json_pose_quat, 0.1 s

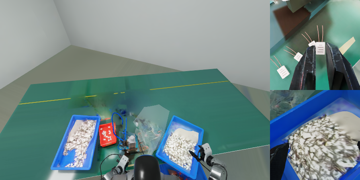R 205 -365 217, 72 37 -59, 39 -91 -9, 82. L 149 110 37, 56 -43 -71, -54 -84 8, 9. Camera -49 69 1094, 67 -1 -74, 1 -100 2
{"right": {"position": [0.205, -0.365, 0.217], "rotation": [0.130, -0.878, -0.161, -0.432], "gripper": 0.082}, "left": {"position": [0.149, 0.110, 0.037], "rotation": [0.145, 0.890, -0.247, 0.354], "gripper": 0.009}}

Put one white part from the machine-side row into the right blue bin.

{"right": {"rotation": [0.130, -0.878, -0.161, -0.433]}, "left": {"position": [0.144, 0.090, 0.039], "rotation": [0.183, 0.876, -0.288, 0.341], "gripper": 0.000}}
